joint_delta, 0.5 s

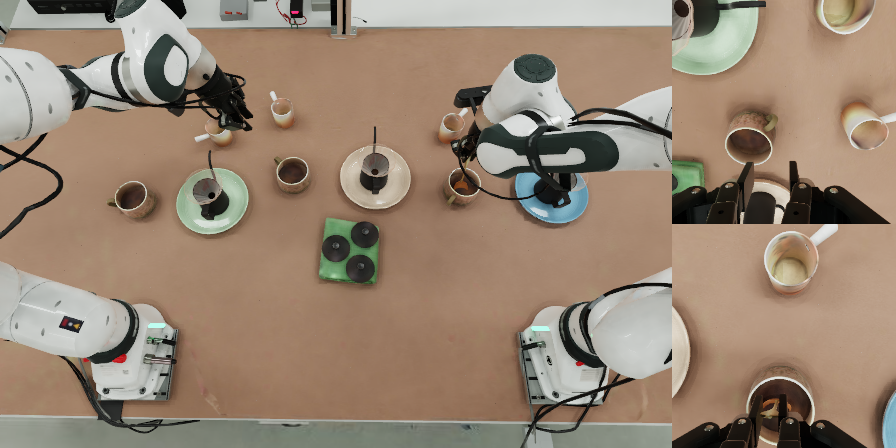R joints 33 -1 -6 -145 -2 149 19, 428 -311 137, 9 2 -100, 17 -98 0, 18. L joints -16 1 -9 -130 -26 137 -97, 482 244 213, 0 -34 -94, 100 1 -1, 34. Camera -92 12 1041, 35 1 -94, 1 -100 -1

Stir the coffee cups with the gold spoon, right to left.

R505491532698529243729482 L482501462526517496428501
